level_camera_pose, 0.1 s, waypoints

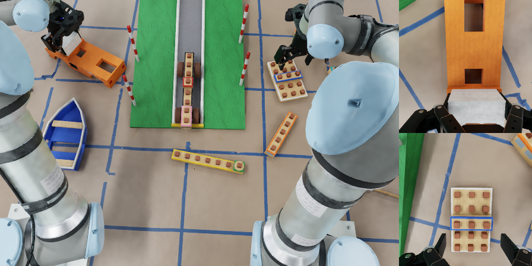R 314 809 582, 0 100 0, 98 0 21, 87. L -427 831 675, 0 100 1, -49 0 -87, 77. Camera 900, 1 92 39, 100 -1 0
R579702395500600500598500521087 L393708419500600501451500413077

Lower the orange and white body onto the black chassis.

L393703418500600500450500414037
